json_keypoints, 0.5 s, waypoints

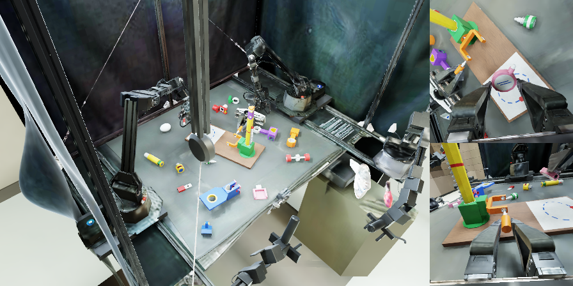R 44 -123 49, -30 95 3, 94 30 -12, 14. L 128 20 102, -56 -19 -81, 32 85 -42, 41. Camera -682 661 1017, 54 -46 -71, -66 -75 0
{"right": {"points": [80.1, -236.9, 45.1, 27.8, -127.7, 51.2, 59.7, -117.4, 47.0]}, "left": {"points": [195.1, 42.9, 198.2, 137.3, 46.4, 88.8, 118.0, -5.5, 114.3]}}

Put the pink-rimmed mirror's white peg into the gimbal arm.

{"right": {"points": [80.1, -236.9, 45.1, 34.3, -125.6, 50.3, 53.2, -119.5, 47.9]}, "left": {"points": [145.7, -15.4, 174.9, 66.7, -30.1, 85.1, 58.4, -43.9, 97.0]}}
